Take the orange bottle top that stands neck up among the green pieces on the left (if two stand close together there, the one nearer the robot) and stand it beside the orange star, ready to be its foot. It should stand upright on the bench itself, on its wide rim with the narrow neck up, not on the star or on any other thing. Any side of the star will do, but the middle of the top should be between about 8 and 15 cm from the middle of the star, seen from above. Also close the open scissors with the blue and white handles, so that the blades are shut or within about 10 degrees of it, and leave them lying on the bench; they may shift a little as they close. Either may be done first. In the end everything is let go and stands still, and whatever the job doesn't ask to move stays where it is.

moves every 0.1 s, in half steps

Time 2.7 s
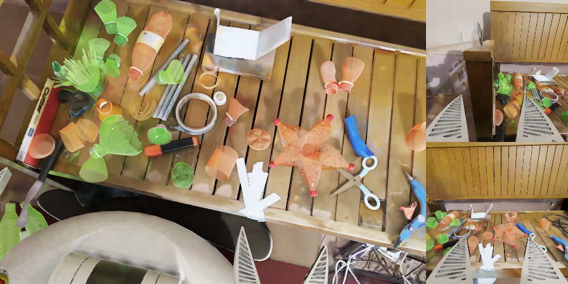C574 R527656257520539590597502477118e471602105 L400652287520535592598500479119e362600128

R479504517498492498500
R458506534494482499500
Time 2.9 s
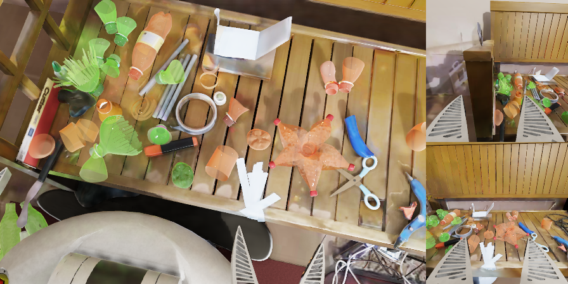C574 R524657259517540590598501481118e473605106 L400652287520535592598500479119e362600128

R445502547494476499486
R444502551493476497486
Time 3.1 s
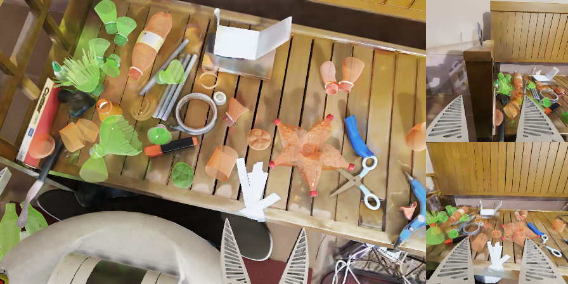C574 R518658263509543590599501489107e477611108 L400652287520535592598500479119e362600128

R444502551493476497495
R444500551495474497492
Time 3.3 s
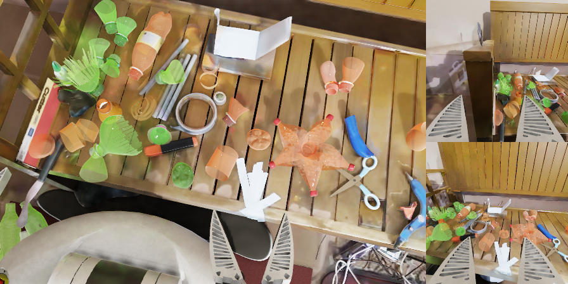C574 R512659268502546589600500498101e483619112 L400652287520535592598500479119e362600128

R444500551495474497491
R446500551495476497500
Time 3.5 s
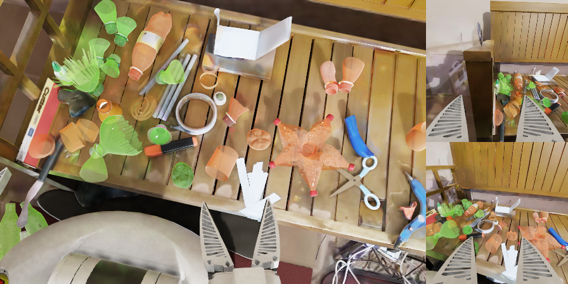C574 R507660272495548588600499506095e490627117 L400652287520535592598500479119e362600128

R442498554495476497491
R440498552494474499491
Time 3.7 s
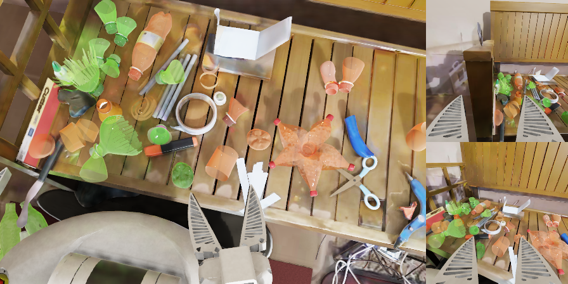C574 R501661277487550585599499515087e496635126 L400652287520535592598500479119e362600128

R444500551493476497500
R446500553495476497491
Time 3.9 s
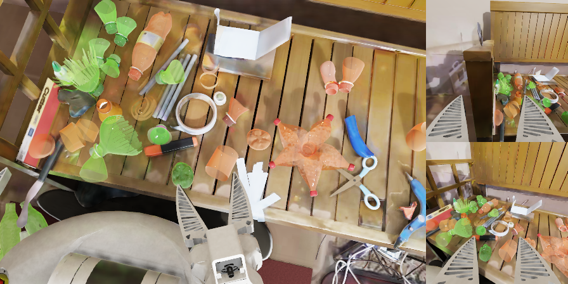C574 R495662282480553583597499523082e502642136 L400652287520535592598500479119e362600128

R446500553495476497491
R448500552493478497500
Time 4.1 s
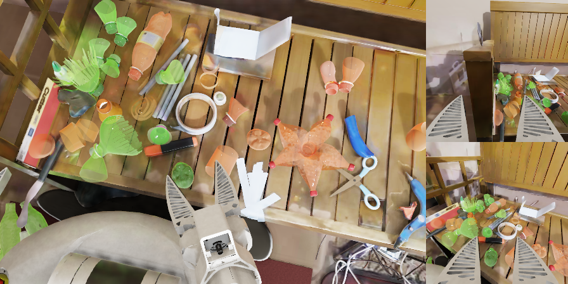C574 R489663287474555579595500532076e507646147 L400652287520535592598500479119e362600128

R448498552493480495493
R449498554493482495493e568512612
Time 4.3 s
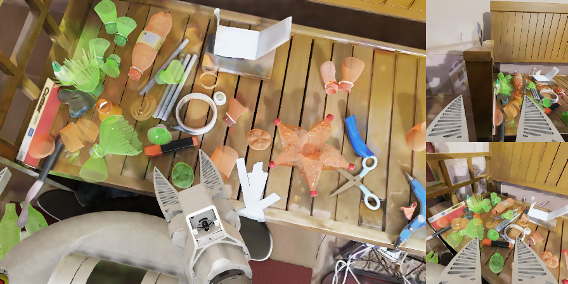C574 R482663291468558575592501538070e512649158 L400652287520535592598500479119e362600128

R452500554493484495500
R480502537494490493500
